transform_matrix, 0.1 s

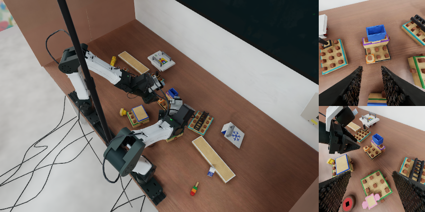R 286 -119 147, 46 65 -61, 75 -65 -12, 91. L 321 49 99, 65 -13 -75, -26 -97 -6, 43. Camera -168 -549 1070, 38 44 -81, 76 -65 0
right matrix: 0.469 0.755 0.459 0.286 0.408 -0.646 0.646 -0.119 0.784 -0.115 -0.610 0.147; gripper: 0.091
left matrix: 0.713 -0.255 0.653 0.321 -0.228 -0.965 -0.129 0.049 0.663 -0.057 -0.747 0.099; gripper: 0.043

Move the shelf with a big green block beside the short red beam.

right matrix: 0.547 0.600 0.584 0.297 0.353 -0.798 0.489 -0.148 0.759 -0.061 -0.648 0.188
left matrix: 0.666 -0.468 0.580 0.308 -0.444 -0.874 -0.196 0.041 0.599 -0.127 -0.790 0.102; gripper: 0.047
